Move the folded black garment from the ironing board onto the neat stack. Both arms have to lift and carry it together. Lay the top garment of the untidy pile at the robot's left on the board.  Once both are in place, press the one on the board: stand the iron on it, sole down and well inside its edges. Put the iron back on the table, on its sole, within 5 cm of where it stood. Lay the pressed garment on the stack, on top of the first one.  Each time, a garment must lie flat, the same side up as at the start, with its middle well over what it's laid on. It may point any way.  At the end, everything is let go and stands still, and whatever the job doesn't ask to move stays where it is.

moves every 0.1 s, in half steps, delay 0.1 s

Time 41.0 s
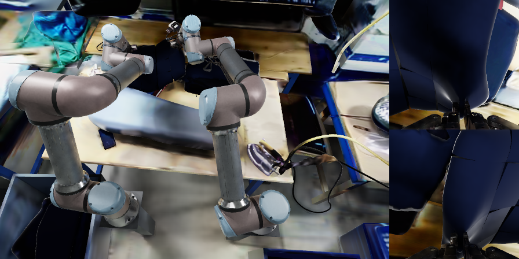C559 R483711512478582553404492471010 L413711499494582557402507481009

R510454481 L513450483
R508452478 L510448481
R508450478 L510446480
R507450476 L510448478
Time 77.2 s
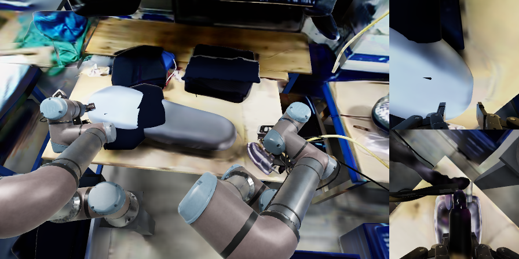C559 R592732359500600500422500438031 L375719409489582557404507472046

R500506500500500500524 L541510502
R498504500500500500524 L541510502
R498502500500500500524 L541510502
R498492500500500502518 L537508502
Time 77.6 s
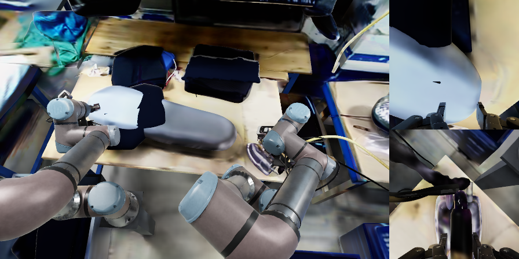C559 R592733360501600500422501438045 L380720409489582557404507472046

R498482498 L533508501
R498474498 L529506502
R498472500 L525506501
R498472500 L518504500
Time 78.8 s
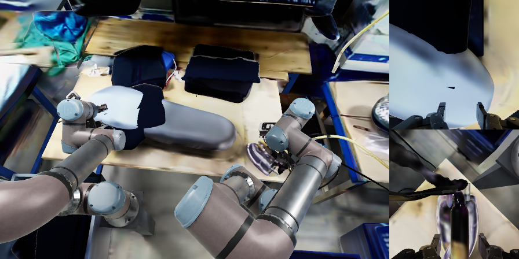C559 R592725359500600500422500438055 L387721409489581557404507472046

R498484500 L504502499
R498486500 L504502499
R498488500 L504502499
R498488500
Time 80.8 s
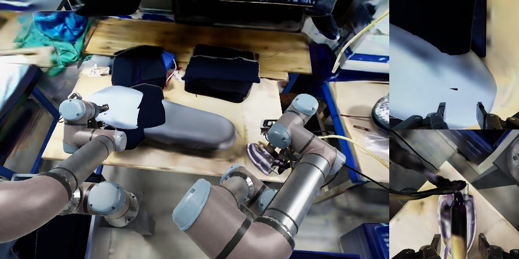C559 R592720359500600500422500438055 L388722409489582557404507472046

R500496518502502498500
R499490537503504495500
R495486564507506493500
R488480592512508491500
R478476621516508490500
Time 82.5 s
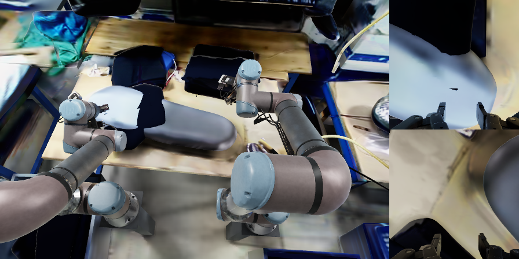C559 R547713423501594535412518456055 L388722409489582557404507472046

R268518583521508524500
R242524568520506528500
R291520547515506523500
R266526534516504527500
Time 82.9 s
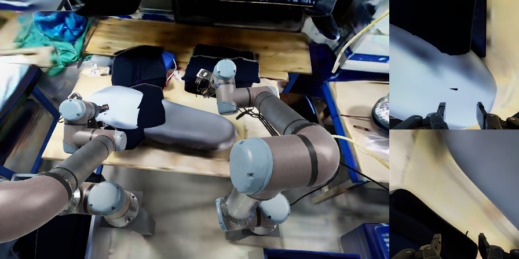C559 R519715433493590543409512460055 L388722409489582557404507472046

R257528518514504530500
R242534504513504534500
R295528497510504527500
R305528485508502527500
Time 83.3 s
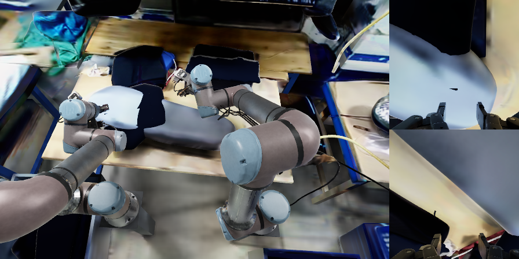C559 R490718435483586548408503462055 L388722409489582557404507472046

R326528479505502524500
R346526475504502522500
R377522478503500516500
R417516484502500512500
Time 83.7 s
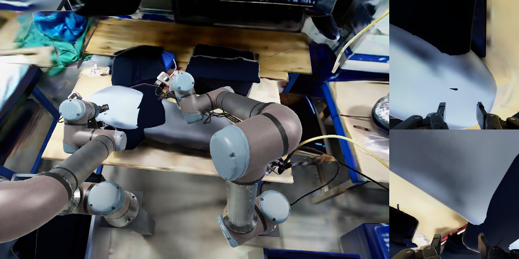C559 R473720433476583550407496462055 L388722409489582557404507472046

R453510489501500506500
R476506495
R489504498
R496502499
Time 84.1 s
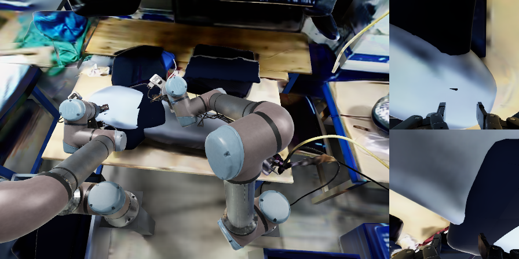C559 R465722431473582551408493462055 L388722409489582557404507472046

hold
hold
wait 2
R502512500500500500491 L500510498
R502522498500500500491 L502520498
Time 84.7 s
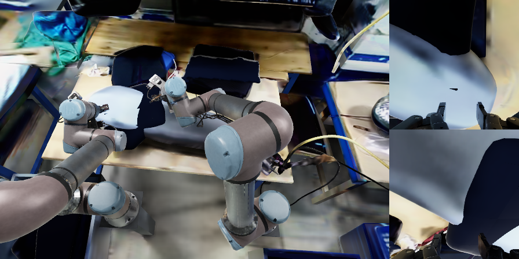C559 R464722431473582551408493462055 L388722409489582557404507472046

R502530498500500500491 L502528498
R501530496 L501530496
R501530496 L502530498
R501528496 L500530498
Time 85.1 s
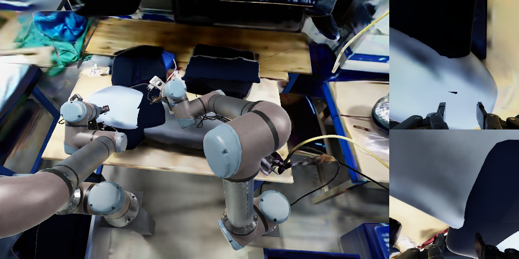C559 R464725431473582551408493463046 L388725409489581557404507472046

R502528498 L500530500
R502522498 L500524500
R502520498 L500522500
R500518498 L500520498
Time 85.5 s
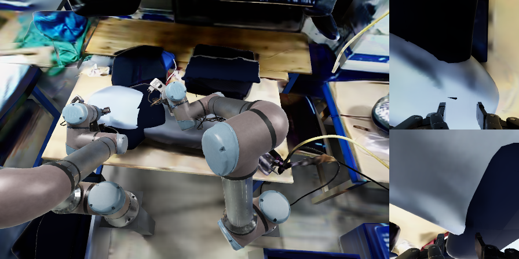C559 R464727431473582551408493463046 L388727409489581557404507472046

R500516498500500500460 L500516498500500500460
R500514498500500500460 L500514498500500500460
R500510498500500500460 L500510498500500500460
R502506498 L500508498
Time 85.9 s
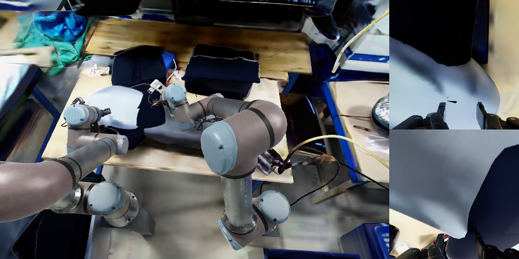C559 R464729431473581551408493463032 L388729409489581557404507472037

R502504498500500500469 L500504498500500500463
R502504498498500500484 L500504498500500500477
R502502498498500500490 L502502500500500500491
R500502500498500500490 L502502500500500500491
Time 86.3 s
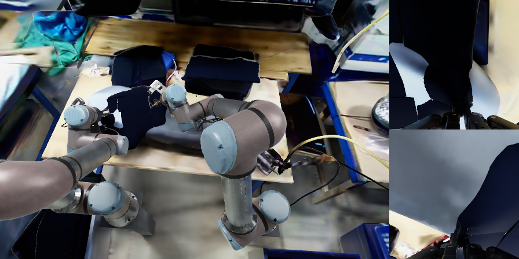C559 R464730431473581551408493463011 L388730409489581557404507472009

R498492498500500500490 L504490501500500500491
R496482499 L507480503
R493470497 L507470503
R491460498 L509460504
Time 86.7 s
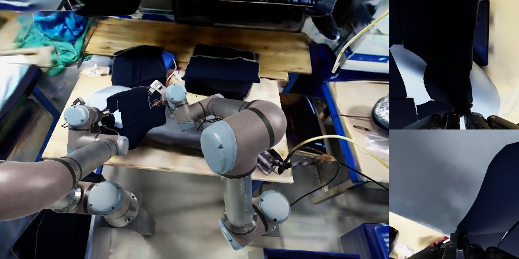C559 R464730431473582551407493463011 L389729409489582557404507472009

R492464500 L507466505
R494472501 L505474503
R494480501 L503484504
R496486503 L501490504
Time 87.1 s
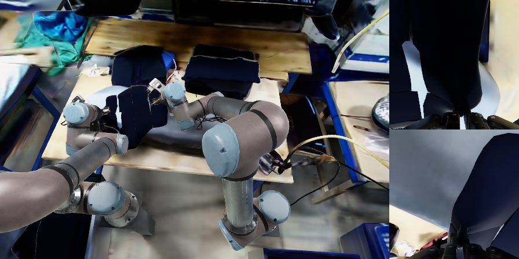C559 R464727430473582551408493463011 L389726409489582557404507472009

R496488503 L501492504
R498490502 L500494502
R498494502 L500494502
hold
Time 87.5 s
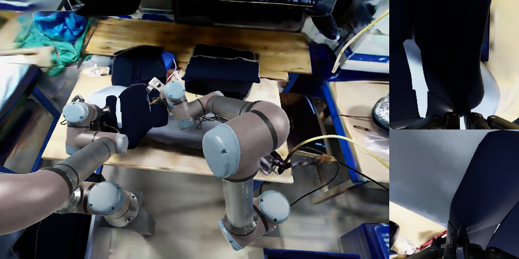C559 R463725431473582551408493463011 L389725409489581557404507472009

hold
hold
hold
hold
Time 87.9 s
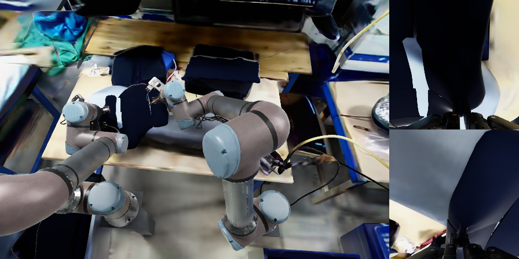C559 R463725431473581551408493463011 L389725409489581557404507472009

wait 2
R500492498 L504490501
R500480498 L507480503
R498470500 L511468506
R498458500 L514460507
R496454501 L516456507
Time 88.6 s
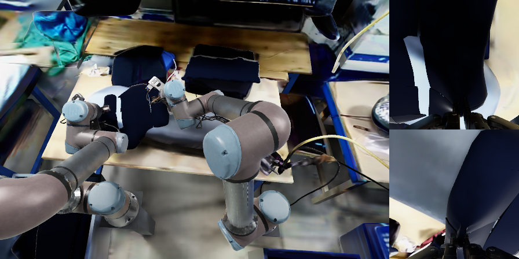C559 R463723431473581551408493463011 L390722410489581557404507472009

R496452501 L516454507
R496450501 L516454507
R496458501 L513460505
R501460504 L516462509
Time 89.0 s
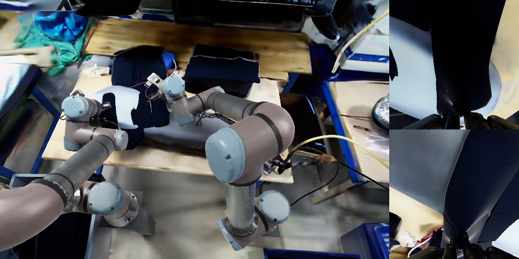C559 R463718431473581551408493463011 L392718410489581557404507472009

R506460507 L519462510
R510460510 L521462512
R513458512 L521460514
R515456513 L524460516
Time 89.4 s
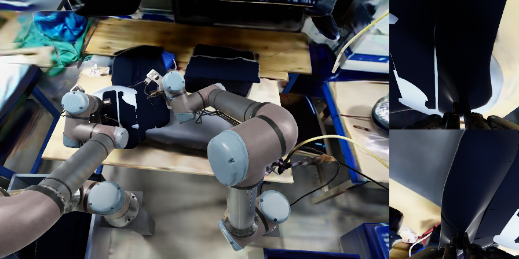C559 R463714431473581551408493463010 L394713412489581557404507472009

R515456513 L524460516
R515456515 L524458516
R513464512 L519466512
R519470514 L522470516
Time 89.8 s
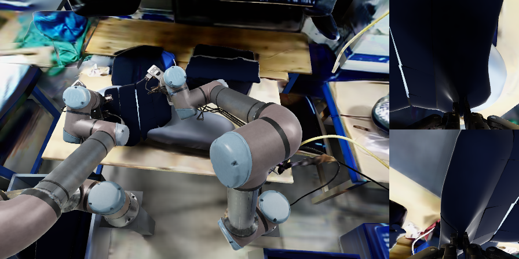C559 R465708433473581551408493463010 L397708414489581557404507472009

R524474517 L524476519
R531476520 L529478523
R533476524 L532478526
R536476525500502500491 L534480528500502500492
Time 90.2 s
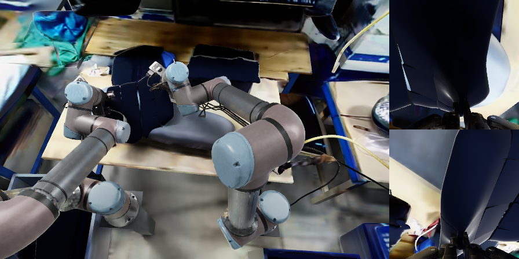C559 R468705435473581551408493463010 L400705416489581557404507472009

R538476527 L534480528
R538476527 L536480527
R531480522 L529484521
R531484522 L529488523
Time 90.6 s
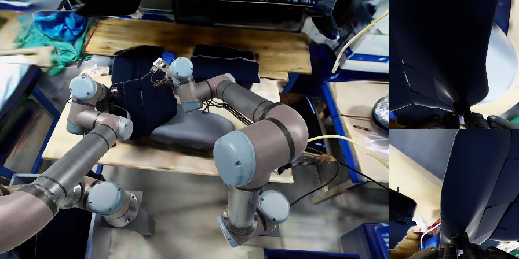C559 R471703438473582551407493463010 L404702419490581557404507473009

R533488522 L530494525
R535492523500502500491 L532496528498502500492
R538492525 L535498530
R540494526 L537498531
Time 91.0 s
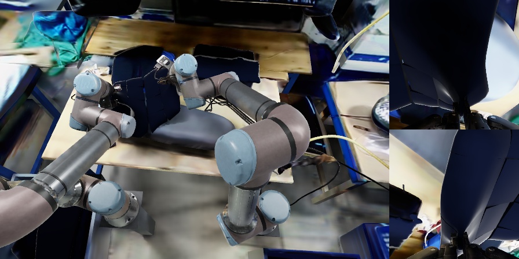C559 R475702440474582552407493464010 L407701422490581557404507473009

R540494526 L539498531500502500492
R540494526500502500491 L539500533
R533494522 L532500526
R533496522 L532500526500502500492
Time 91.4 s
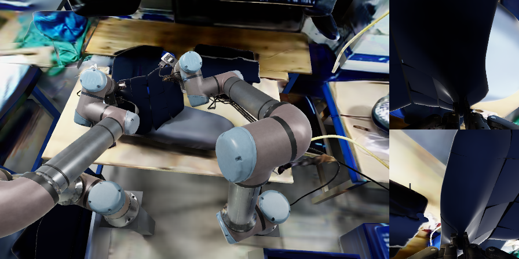C559 R480702444474582552407493464010 L413701426490581557404507474009

R535496521500504500491 L532500528
R537496523 L535500530500504500492
R540498524 L537500531
R540498526 L537500531
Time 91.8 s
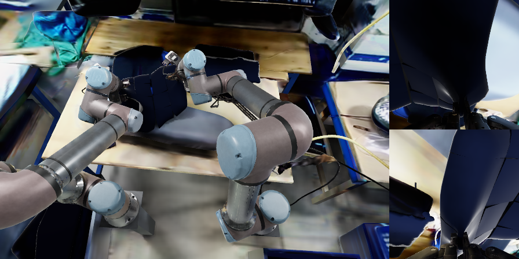C559 R483702446474582552406493465010 L416701428491581557404507475009

R540498526 L537500533
R541498528 L537500533
R533498524500502500491 L532500526
R535500523 L532500526500502500492
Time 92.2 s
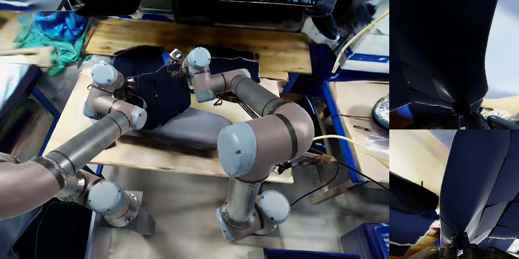C559 R488701449475581552406493466010 L420701432492581557403507476009

R535500523 L532500528
R538502525500504500491 L535500530
R540502524 L537500531500504500492
R540502526 L537500531
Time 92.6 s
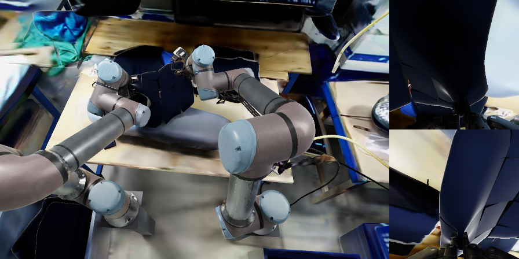C559 R492701452475581553406493467010 L424701435492581557403507476009

R540500526 L539502533
R541500528 L539502533
R533500524 L532502528
R535502521498502498491 L532500526
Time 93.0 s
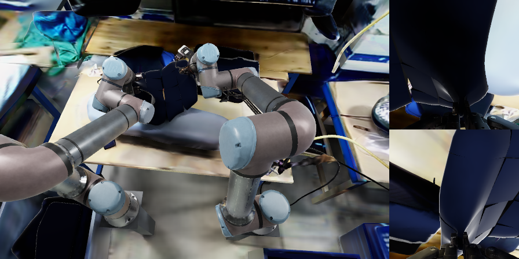C559 R497701455476581553406493468010 L429701439493581558403507478009

R535502521 L532500528500502500492
R537502523 L535500530
R540502524500504500491 L537502531
R540502526 L537502531500504500492
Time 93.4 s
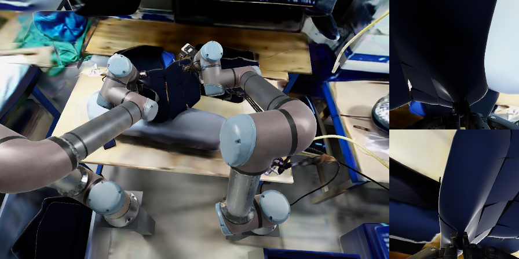C559 R501701457476582553405493468010 L433701442493581558403507478009

R541502528 L537502533
R541500528 L537500533
R533500524 L532500526
R533500524 L532500526
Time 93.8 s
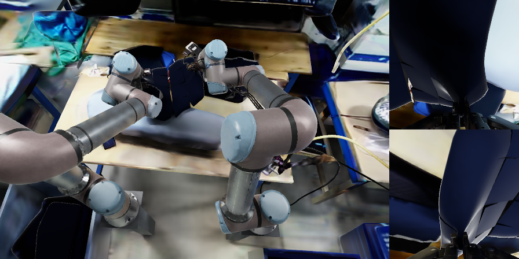C559 R506702461477581553405493470009 L438701447494581558402507479009

R535500523500502500492 L532500526
R538500525 L535502530500502500492
R540502524 L537502531
R540502526498504500492 L537502531
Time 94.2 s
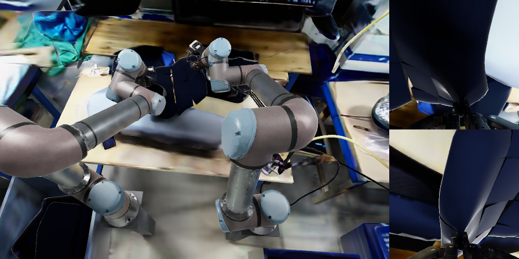C559 R510701463477581554405493470009 L442701450494581558402507480009

R540502526 L539502533500504500492
R542502526 L539502533
R535502521 L532502526
R535500521 L532502526
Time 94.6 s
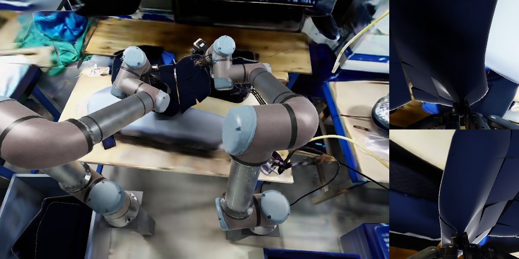C559 R515702466478582553404492471009 L446701454495581558402507481009

R535500523 L532502526
R538500525500502500492 L535502530
R540502526 L537502531500502500492
R540502526 L537502531
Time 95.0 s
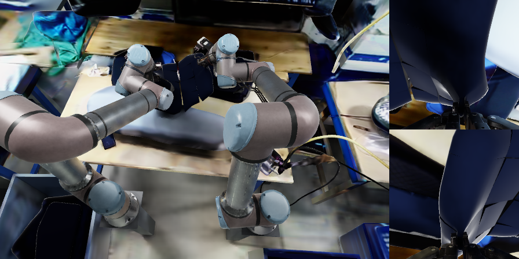C559 R518701469478582553404492472009 L449701456495581558402508482009

R540502526500504498492 L537502531
R540502526 L539502533498504500492
R533502522 L532502526
R535502523 L532502526
